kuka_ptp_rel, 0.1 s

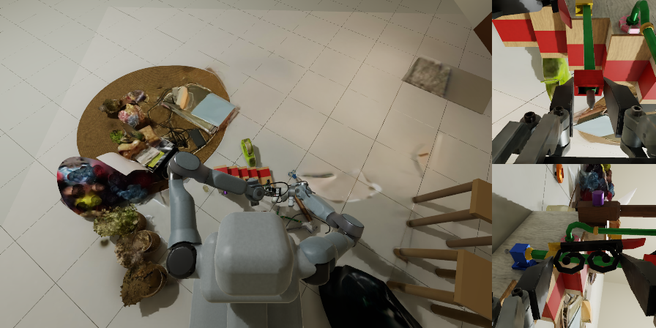R joints -36 45 -38 67 -80 39 44, 399 -65 205, 13 96 -25, 0 25 97, 60. L joints 154 78 -88 -107 33 31 72, 435 -2 278, 49 9 -87, -20 98 -1, 25. Camera 27 25 1453, 41 -1 -91, 0 -100 2

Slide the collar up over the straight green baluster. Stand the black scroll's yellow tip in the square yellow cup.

R: PTP_REL {A1 0.75, A2 4.09, A3 -0.85, A4 -6.05, A5 -0.60, A6 -0.28, A7 5.50}
R: GRIP(19.8)
L: PTP_REL {A1 0.00, A2 0.08, A3 0.04, A4 0.06, A5 0.05, A6 0.11, A7 0.07}
L: GRIP(0.0)
